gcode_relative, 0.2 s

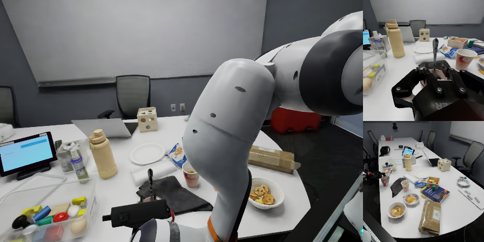R 463 468 144, 89 -40 -20, -41 -91 -4, 39. Camera 18 590 630, 77 -48 -42, -56 -83 -7

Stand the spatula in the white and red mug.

G91 G1 X-19.2 Y8.5 Z8.8 A0.0 B0.0 C0.0 S39.6
